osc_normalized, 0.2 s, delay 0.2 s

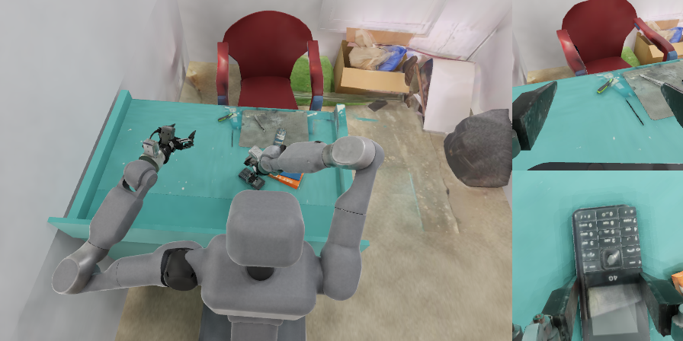R 483 56 16, 20 28 -94, 81 -58 0, 54. L 537 329 295, 92 -25 -28, -27 -96 -2, 88. Camera -179 17 1212, 51 2 -86, 7 -100 2

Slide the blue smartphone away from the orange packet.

[-0.001, 0.000, 0.014, 0.000, 0.000, 0.000, -0.56, 0.000, 0.000, 0.000, 0.000, 0.000, 0.000, -1.00]
